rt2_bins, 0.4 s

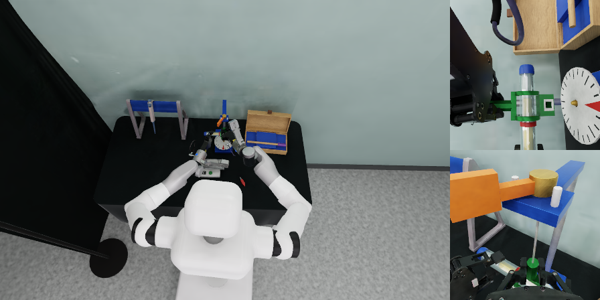R 613 15 198, 79 53 -31, 56 -83 0, 16. L 606 85 151, 96 -27 -10, -11 -1 -99, 24. Camera -157 -39 1333, 49 3 -87, 8 -100 1

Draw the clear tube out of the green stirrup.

0 128 128 128 128 128 128 255 125 163 128 128 128 128 237
